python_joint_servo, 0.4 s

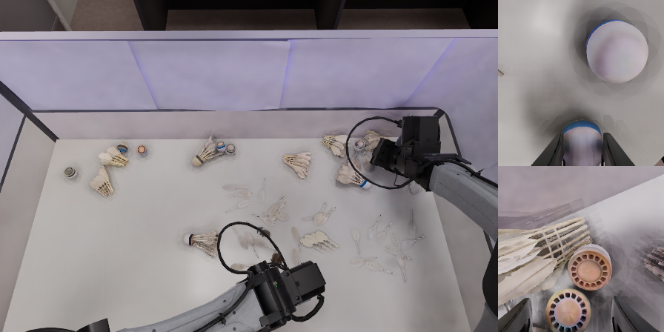R joints 1 123 82 -16 4 23, 519 -373 22, 55 -6 -84, -34 -93 -16, 53. L joints -68 132 107 -67 1 1, 162 -31 20, -3 5 -100, -93 -37 1, 25. Camera 142 -10 763, 43 -1 -90, -1 -100 0
right.servo_j([0.014, 2.148, 1.425, -0.272, 0.071, 0.393])
right.gripper.move(0.053)
left.servo_j([-1.185, 2.305, 1.859, -1.175, 0.009, 0.011])
left.gripper.move(0.025)

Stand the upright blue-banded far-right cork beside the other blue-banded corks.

right.servo_j([0.013, 2.145, 1.428, -0.267, 0.067, 0.384])
right.gripper.move(0.048)
left.servo_j([-1.186, 2.301, 1.857, -1.174, 0.010, 0.018])
left.gripper.move(0.042)
